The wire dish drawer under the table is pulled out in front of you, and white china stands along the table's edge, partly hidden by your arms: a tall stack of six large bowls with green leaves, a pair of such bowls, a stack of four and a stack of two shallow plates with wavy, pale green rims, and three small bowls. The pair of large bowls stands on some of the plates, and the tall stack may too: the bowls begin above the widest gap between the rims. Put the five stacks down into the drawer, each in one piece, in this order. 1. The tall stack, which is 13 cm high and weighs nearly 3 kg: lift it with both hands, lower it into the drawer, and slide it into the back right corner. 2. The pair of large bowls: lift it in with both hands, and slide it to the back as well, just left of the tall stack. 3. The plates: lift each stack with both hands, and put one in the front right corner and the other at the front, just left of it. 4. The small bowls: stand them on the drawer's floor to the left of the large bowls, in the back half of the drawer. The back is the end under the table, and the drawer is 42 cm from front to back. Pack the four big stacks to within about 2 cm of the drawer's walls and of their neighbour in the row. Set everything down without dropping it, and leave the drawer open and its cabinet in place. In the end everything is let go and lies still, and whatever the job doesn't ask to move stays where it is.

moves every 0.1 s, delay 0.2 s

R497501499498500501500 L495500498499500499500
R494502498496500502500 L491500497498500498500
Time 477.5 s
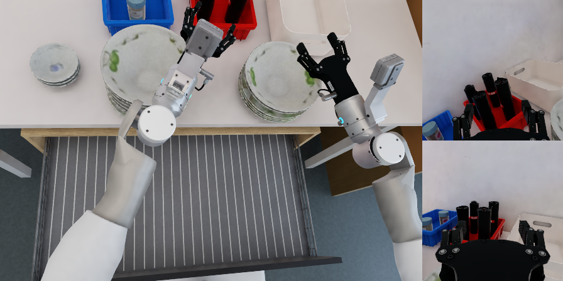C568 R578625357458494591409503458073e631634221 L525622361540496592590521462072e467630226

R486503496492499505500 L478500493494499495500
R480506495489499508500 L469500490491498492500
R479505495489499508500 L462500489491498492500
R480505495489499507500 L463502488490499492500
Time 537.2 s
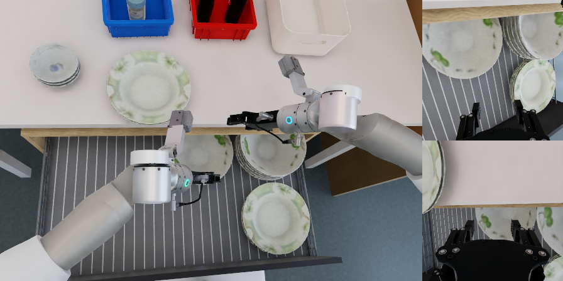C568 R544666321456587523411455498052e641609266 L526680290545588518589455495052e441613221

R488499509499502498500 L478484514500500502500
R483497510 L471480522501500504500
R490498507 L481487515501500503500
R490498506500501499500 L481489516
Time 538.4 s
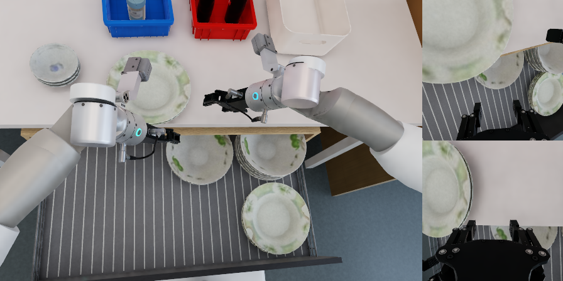C568 R529663331460588525409459502047e624608275 L501665308539590519592462493047e433601228

R488499508500502498500 L479497522
R484497509 L474496528e499490514
R490498506 L484496519e497487510
R493499506 L482498518501499501500
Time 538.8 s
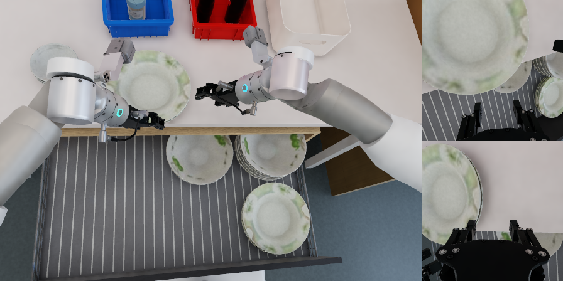C568 R524662334462589525409460503047e618607277 L493663316538590519592462493047e432598232

R491499507500501498500 L479499523
R488498508 L474498529
R492498505 L485497520e499489512
R495500505 L485496520501498499500e498485512
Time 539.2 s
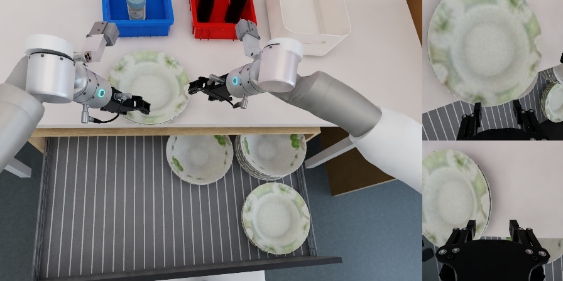C568 R520661337463589525408461504047e613605279 L484662324537591520593463493047e432595236

R493500505 L478498522
R492499504500501499500 L476498524
R495499503 L487499517
R496499503 L489499515501499500500e500487511
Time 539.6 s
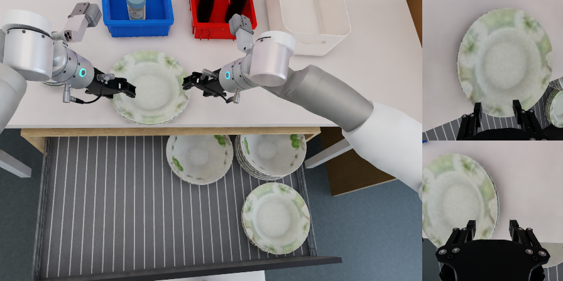C568 R517660339463590526408461504047e609604280 L477661333538590521593463493047e433592241

R497500503 L490499513e499485511
R497500502 L487499511
R498500501 L490499510
R499500501 L494500507
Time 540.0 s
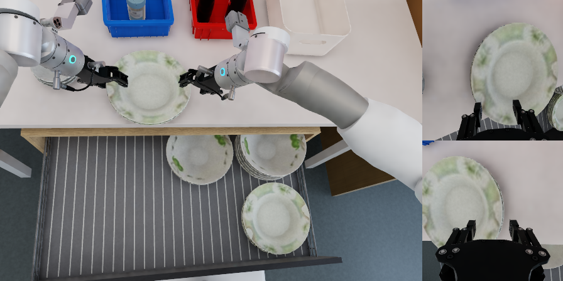C568 R515660340464590526408462505047e606603280 L472661338538590522593463494047e434589246

R499500501 L496500506e500488507
R498501501e498494503 L496500506e499485507
R497500501e498494503 L492500506
R499500503 L492500507
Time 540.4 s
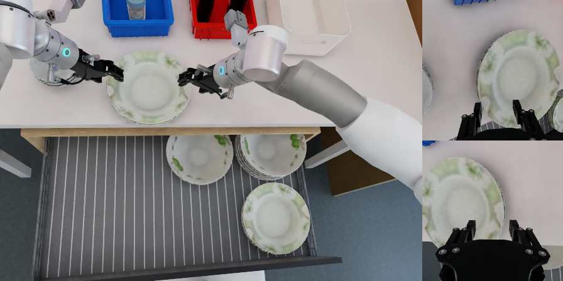C568 R515660340464590526408462505047e605603281 L470660341538590522592462494047e435587248

L496500505
Le499492503
Le498492501
L498501500
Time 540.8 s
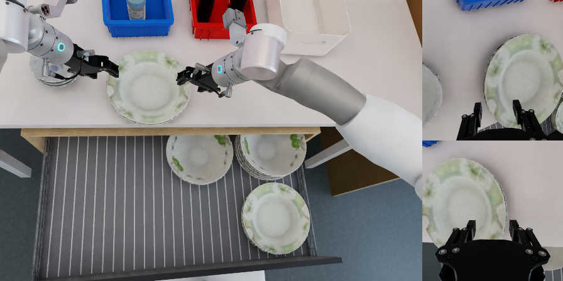C568 R514660341464590526408462505047e605601281 L468660343538590522593463494047e435584250

hold
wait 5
R499504500 L500503501
R499507501 L501507501
R498516501500500499500 L504516502
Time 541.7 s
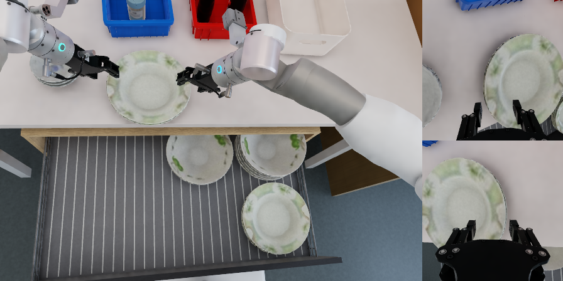C568 R514660341464590526408462505047e605601281 L468660343537590522593463494047e435583251

R497524501 L507523501500499499500
R496525500 L508524500e506501508
R497522501 L507521500e506498509
R497516502 L505516502
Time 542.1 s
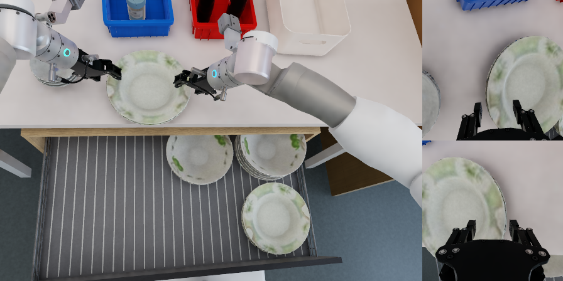C568 R513666342465590527407462504047e602602281 L469666344538589524592462495047e436585252

R496513502 L506512503
R496512502 L507510502
R496511501 L507511501
R497509501 L506509500
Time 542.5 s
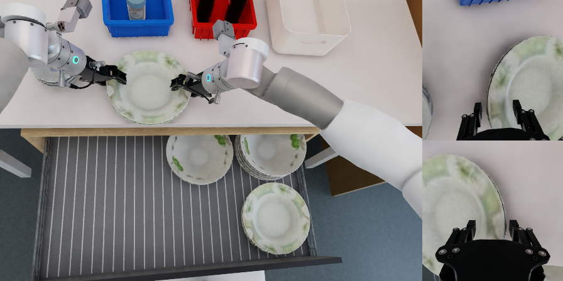C568 R511672343465590526407462504047e599603280 L471672345538590524592462495047e438585255

R497508500 L505508500
R499505500500501500468 L503505500499501500467e502496505
R500503499500501500468 L502503499499501500467e501495504
R500501499499500500478 L500500500500500501478
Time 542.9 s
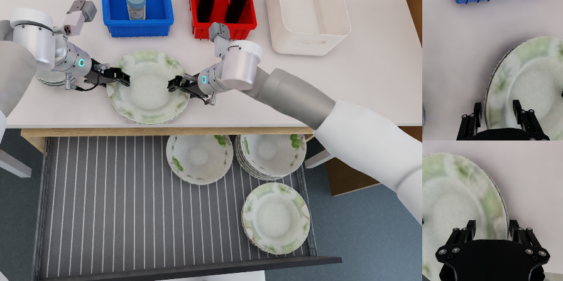C568 R510675344465590527407463505042e596603280 L473675345538590523592462495042e440586256

R500501499499500500480 L500501500500500501480
R500501499500500500481 L500501500500501501480
R500500499500500500481 L500501500500501501480
R500498499 L501499499
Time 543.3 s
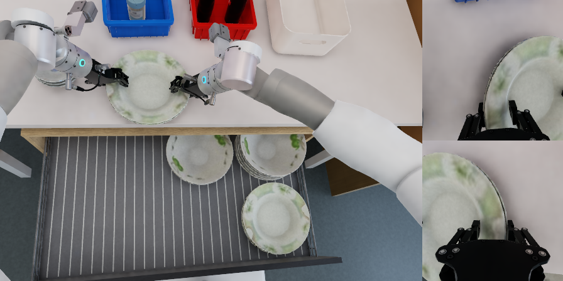C568 R510675344465590526407463505035e596603280 L473675346538590523592462495035e440585257

R500496499 L500497499
R500491500 L500492499
R499486501 L500487500
R499483503 L500484502
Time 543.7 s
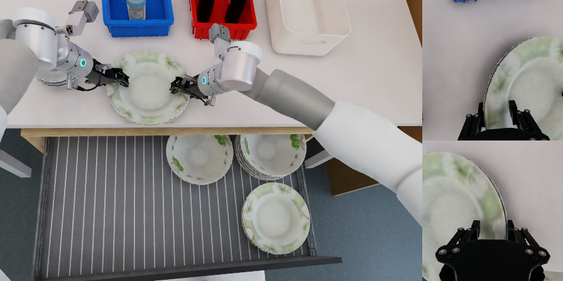C568 R510675343465590526407463505035e596603280 L473675345537590522593463495035e440584257

R499482504 L500483502
R499485504 L500486502e496488499
R499488503 L500489502e497488501
R499492503 L500493501
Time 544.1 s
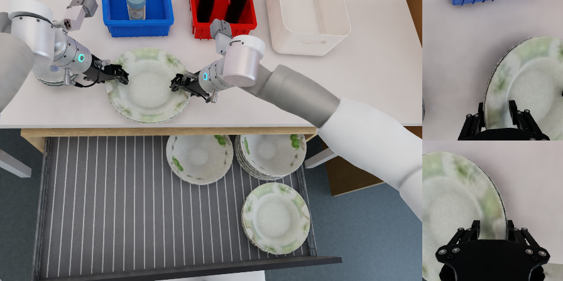C568 R510670343466590525407463505035e597602280 L473670345537590522593463495035e438583256

R499494503 L500496501
R500496503 L500498501
R500496503 L500498501
R499496503 L500498501
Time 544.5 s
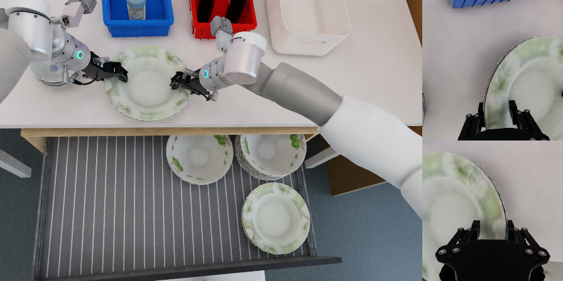C568 R510669343465590526407463505035e597601281 L473668345537590522593463495035e438580256

R499496503 L500498501
R500497502
R500498502
R500498501
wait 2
R501500496 L501500495
R502500492 L502501490
R505502479 L506503478
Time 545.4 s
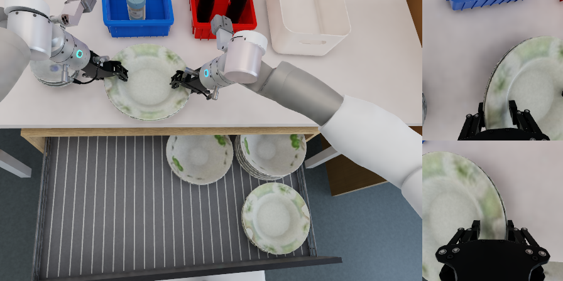C568 R510668343465590526407463505035e598602281 L473668345538590523593463495035e437580256

R508504469 L509504468
R508505462 L509505461499500500490
R508505462 L509505460
R508505462499498500490 L510505461
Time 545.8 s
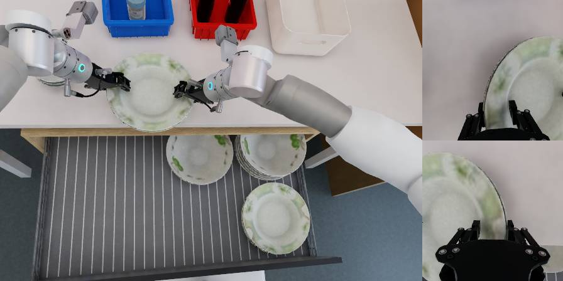C568 R512668335465590527407463505035e604605279 L475668337538590523593462495035e433579249

R509504462 L510504461500500500490
R509505461 L510505460
R508505461 L510505459
R505504474 L507504473
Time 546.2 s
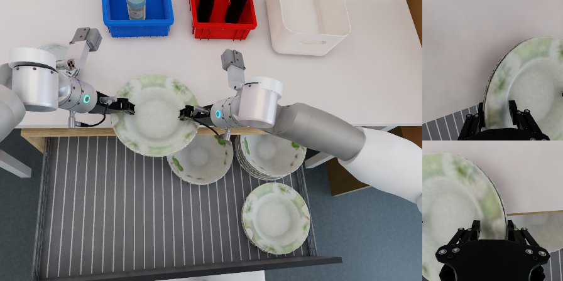C568 R516669321465590526407463504035e613610275 L479669323538589524593462496035e427577239

R506504474e513499498 L507504473499500500490
R508504469e516498498 L509504468
R509505462500498500490 L511506459
R506504475 L507505473
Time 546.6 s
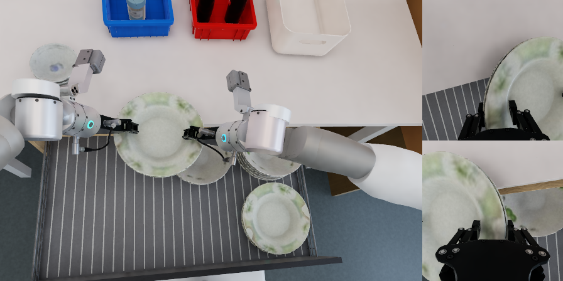C568 R519670310465590526407463504034e618612273 L482670312537589525593463496035e424574232

R505508475 L507509472498499500490
R507511472500499500490e510500497 L508511469
R508514463e512499496 L510515460
R506509477 L507510474
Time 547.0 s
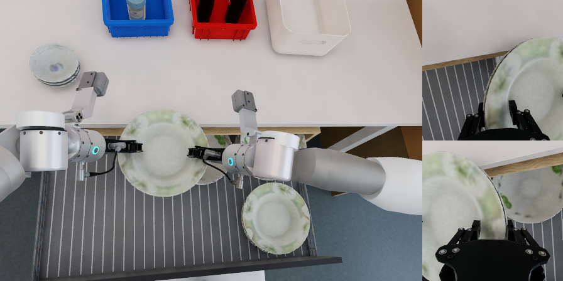C568 R522671300464590526407462503034e623613271 L484672301537589525593463497035e423572226

R504514480499498499490 L506514476499499500490
R505520477500498500490 L507521473
R507526469499498500490e508504493 L509526465498499500490
R505517479e505499499 L507517476
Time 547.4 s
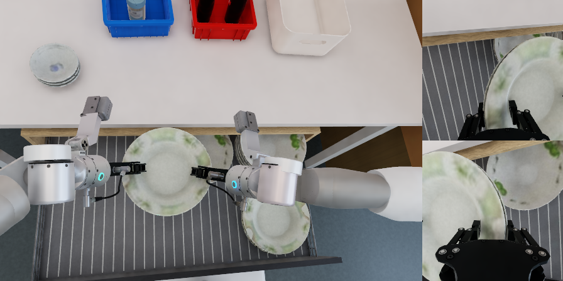C568 R524676291464590526407463501034e627613270 L487676292536589526593463499035e422571222

R504519485499498499490 L505520481498499499490
R504526487500498500490 L506526483500498500490
R504534480499497500490 L506534475
R504535480 L506535476498498500490
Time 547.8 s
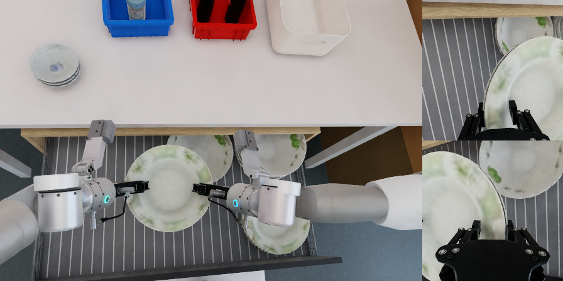C568 R526684284464590525407463499034e628614268 L488684284536589527593463500035e422573222

R504535482499498499490 L506535478
R504535483499498500490 L506536478498498499490
R503536482499497500490 L505536478
R502536481 L504536478498498500490
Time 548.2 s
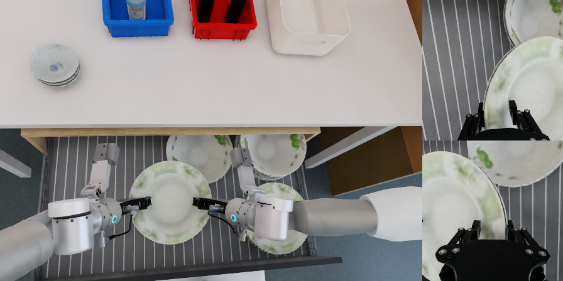C568 R527697278463590524407463496034e629618264 L490698277535590528593463504035e424579225

R501534483 L503534480e507522500
R498534482 L501534480e507522498
R496534481 L498534480
R497525485 L499525484
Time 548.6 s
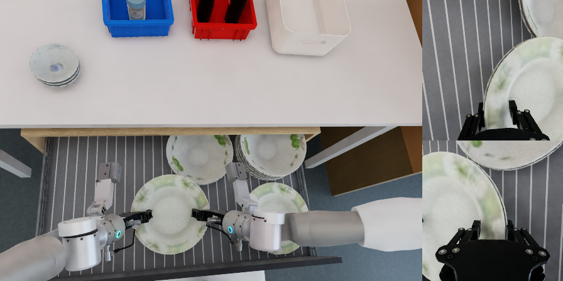C568 R528710273462590523408462494034e627621260 L490711271534590528593463506035e426587227

R499521487e494510487 L501521486
R499521490e494510487 L502520489
R500518489 L502518489
R500513492 L502513492
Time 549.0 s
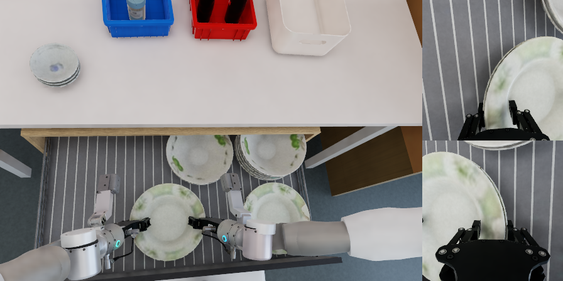C568 R527720269462590523408462494034e624625256 L489720267534590528593463506035e429593227

R500509495 L502509495
R500507496 L502507495
R500504496499499500517 L502504496500500499516
R500502496499499500517 L502502495500500499516
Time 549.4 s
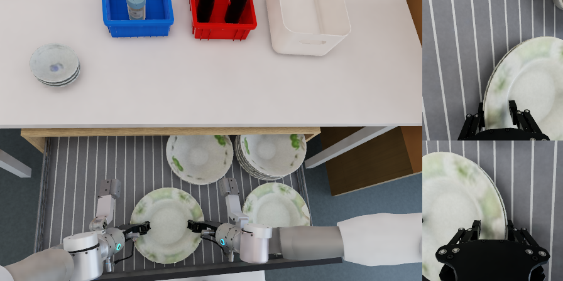C568 R527724267462590522407463494034e622627254 L490725265534590528593463506035e430596227

R500502496499499499515 L502502496499500500513
R501503494
R501503494
R502503495
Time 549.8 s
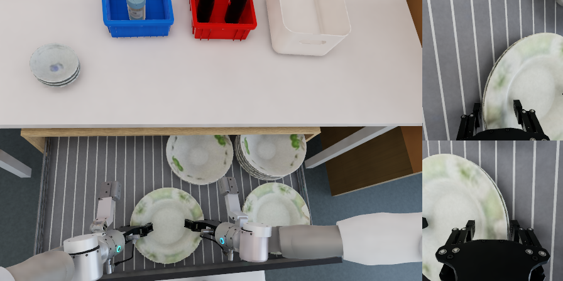C568 R527724268462590522408462494049e622627254 L490726264534590527593463506049e430597227

R502503496
R504498496
R505492497
R506481497 L502500502500502500500
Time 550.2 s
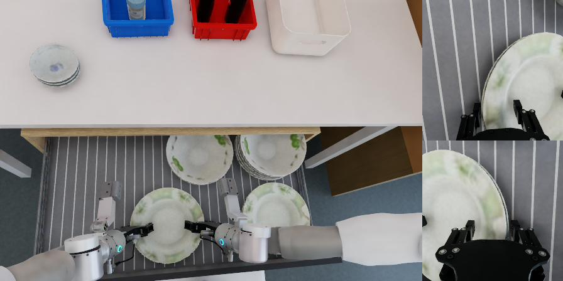C568 R527725267462590522407463494050e622627254 L490726264534590527593463506049e431597227

R507472499 L504500504500503500500
R505466502 L506499507500505500500
R504463507e518492502 L507499508500505500500
R502472507501501502500e514495499 L505499507501504500500
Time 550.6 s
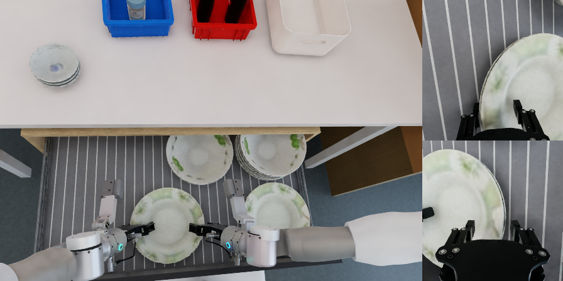C568 R530717265463591521407464494050e627625255 L491726265535590526593463504049e431597228

R504480510 L512500504
R508483513 L519500501
R510482519 L527499500
R509483520501501501500 L530498500
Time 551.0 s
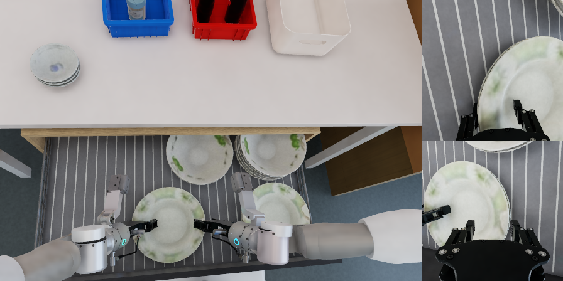C568 R532707267462590521408462494050e632622256 L494726267535590525593464500050e432598230

R509484519 L530498500
R509484519501501501500 L530498500
R510484519 L530498500
R510484519501500501500 L530498500
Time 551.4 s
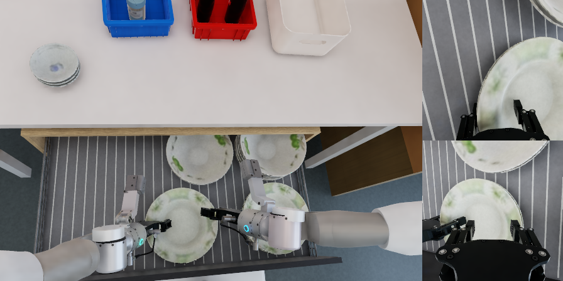C568 R535701274461590522408462495050e637618258 L503726267535590525593464499050e435602232

R509483519501500502500 L530498500
R509483519 L529498499
R509484519501501501500 L523498499e508510498
R509484519e510493499 L517498500e505508497
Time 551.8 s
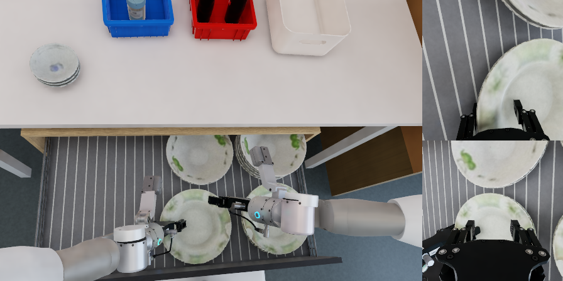C568 R539695280460589522408460495050e642614259 L513726267535590525593464499050e438606234

R509484518501501501500e511493498 L509499500
R509484518 L506499500
R509484518501501501500 L501497499
R509484518 L498495499
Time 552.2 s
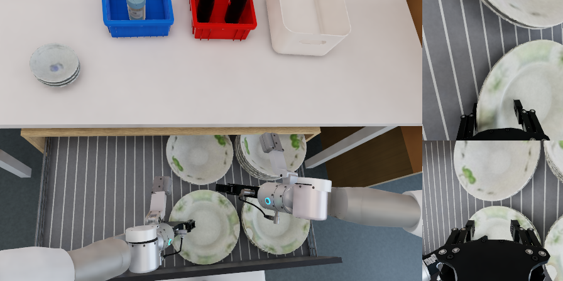C568 R543690287460589523409459496050e645611260 L518726267536590525593463499050e440609234

R506489512 L498495499
R506489513501500501500 L494493499
R507486515 L490489499
R507488515 L490491499
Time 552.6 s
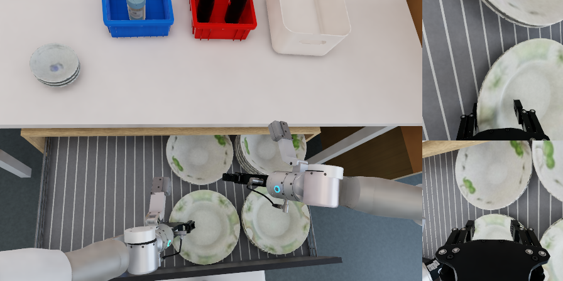C568 R546685292459588524409459496050e648608260 L518725266536590525593463499050e439608233

R504491510501501501500 L495494500
R503494507 L497496500
R502495505 L498497500
R501497503 L498498500
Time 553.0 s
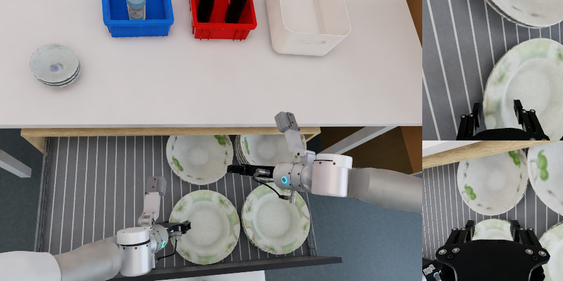C568 R548682296458588524409458497050e650606261 L515722266536590525593463499050e437605232

R500498501
R500498501
R500498501
R500498501
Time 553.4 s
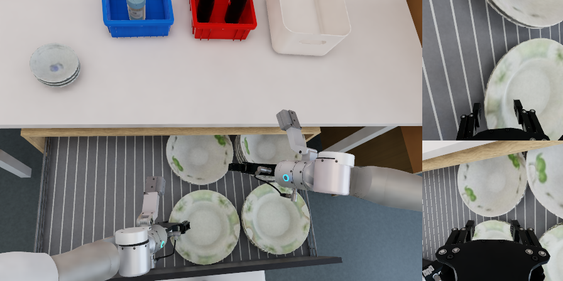C568 R548681297458588524409458497050e651605261 L514721266536590525593463499050e436604232

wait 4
L499495500
L497491500
L492480502
L488471503
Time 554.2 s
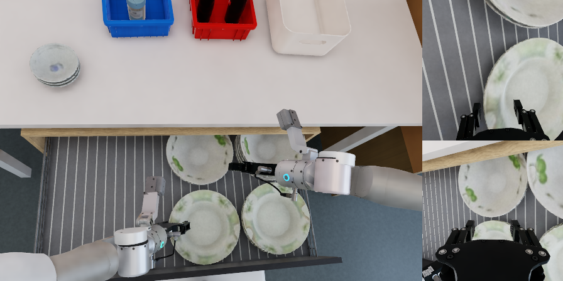C568 R548680297458587525410458497050e651605261 L514720265536590525593463499050e435603231

L478467514500496497500
L470467522500493495500
L467474528501492497500
L472480526501493497500
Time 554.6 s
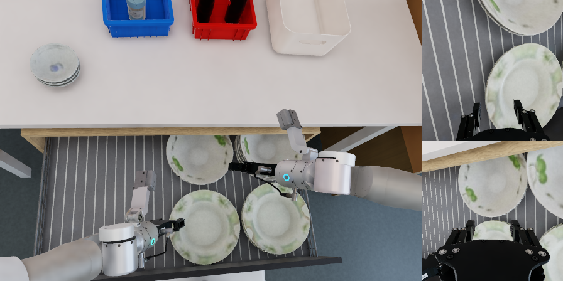C568 R548680297458587525410458497050e651605261 L508709268538589525592460502050e430595229

L475484524501493496500
L482491516501496498500
L481491516500496498500
L478487519500494496500
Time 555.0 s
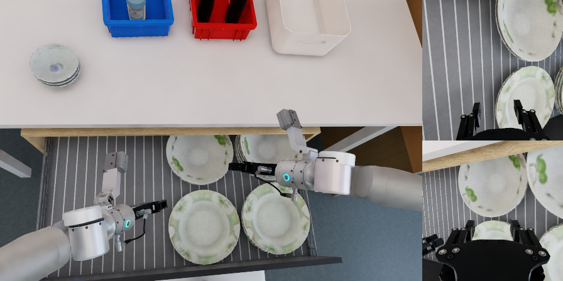C568 R548680297458587525410458497050e651605261 L497701277540587529589455510050e425585225

L470485526501493497500
L481491516501496499500
L481490517501495498494
L478487520500494496494
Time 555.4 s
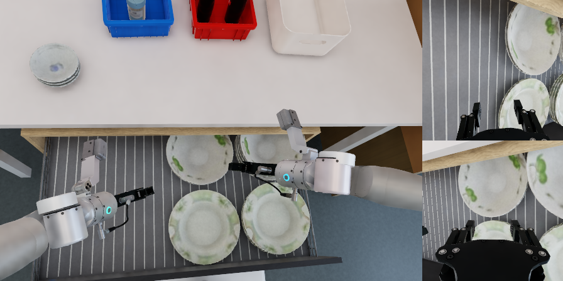C568 R548680297458587525410458497050e651605261 L489697284542585532586451516050e424581223

L470485526501493497500
L481491517501495499500
L481491516500495498500
L478488519500494496500
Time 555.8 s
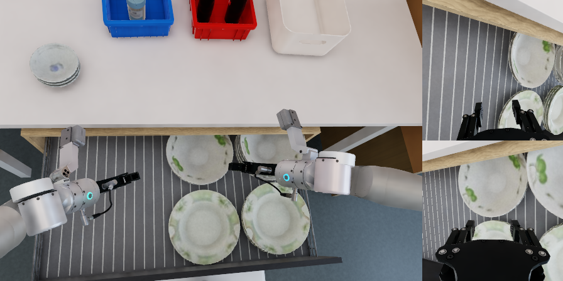C568 R548680297458587525410458497050e651605261 L482692291544583536582447522045e423578221

L470485526501493497500
L481491516500496499500
L481490516501495498493
L478488519500494496493
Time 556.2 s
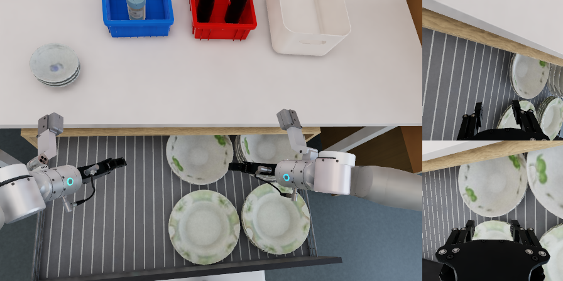C568 R548680297458587525410458497050e651605261 L474687298545581538577443528045e422575221

L470485525500493497495
L481490517501495499500
L481490516501495498500
L478488519500494496500
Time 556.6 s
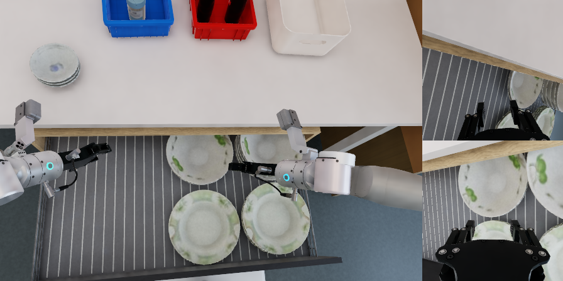C568 R548680297458587525410458497050e651605261 L466683304546579542572440534038e422574221

L471484525501493497500
L482490517501496498500
L483490516501496498495
L479488519500494496495
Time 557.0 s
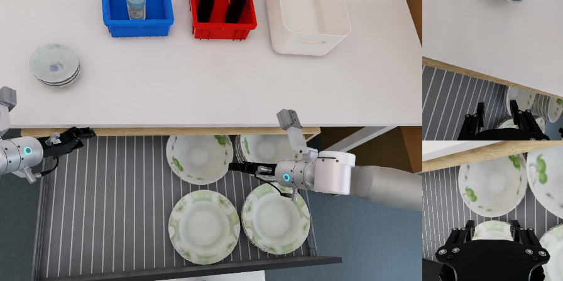C568 R548680297458587525410458497050e651605261 L457678311546577545567437539038e422574221

L472484525501493496500
L482490516501496498500
L483490516500495498500e501507501
L480487519500494496500e502509503
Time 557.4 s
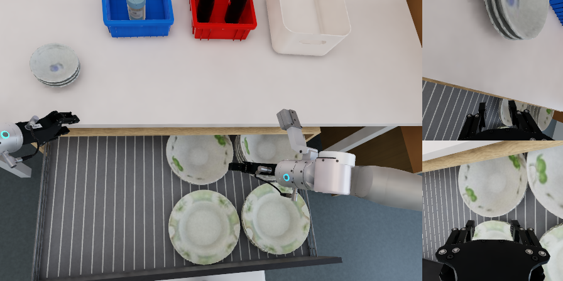C568 R548680297458587525410458497050e651605261 L449673318546574549561434543034e422574222

L473485524501493496500
L482492514500495498500
L483490516500495498500
L480488518500495496500
